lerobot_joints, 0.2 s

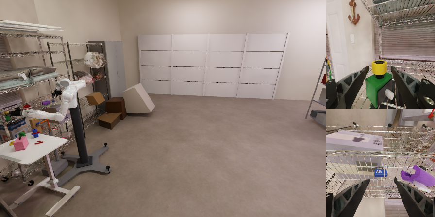R joints -9 31 16 -132 -34 -42 60, 304 -471 240, 47 -23 -85, 48 88 3, 65. L joints 66 -90 -87 -84 -3 15 -12, 677 115 247, 96 -28 4, -28 -96 -1, 60. Camera -412 2536 1026, -32 -88 -35, -94 35 0
{"right_j1.pos": -8.8, "right_j2.pos": 31.1, "right_j3.pos": 15.6, "right_j4.pos": -131.5, "right_j5.pos": -34.5, "right_j6.pos": -42.3, "right_j7.pos": 59.5, "right_grip.pos": 74, "left_j1.pos": 66.1, "left_j2.pos": -90.2, "left_j3.pos": -86.8, "left_j4.pos": -84.4, "left_j5.pos": -2.7, "left_j6.pos": 14.9, "left_j7.pos": -11.9, "left_grip.pos": 68}

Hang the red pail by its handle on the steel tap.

{"right_j1.pos": -8.8, "right_j2.pos": 31.1, "right_j3.pos": 15.6, "right_j4.pos": -131.5, "right_j5.pos": -34.5, "right_j6.pos": -42.3, "right_j7.pos": 59.5, "right_grip.pos": 75, "left_j1.pos": 70.8, "left_j2.pos": -88.5, "left_j3.pos": -86.6, "left_j4.pos": -92.8, "left_j5.pos": -2.9, "left_j6.pos": 18.7, "left_j7.pos": -13.8, "left_grip.pos": 68}
